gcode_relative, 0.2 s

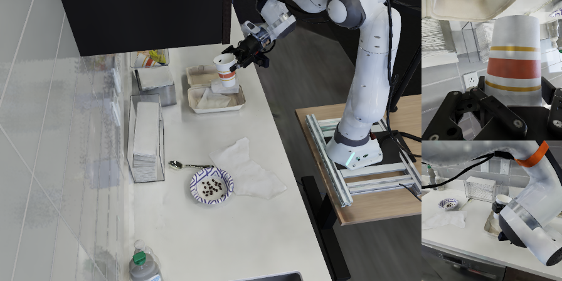R 456 -288 369, 82 52 -24, -47 85 23, 79. Camera 651 839 1284, -8 -63 -77, -99 12 0

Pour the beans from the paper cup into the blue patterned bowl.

G91 G1 X3.2 Y20.9 Z-0.7 A0.9 B0.5 C1.7 S79.0
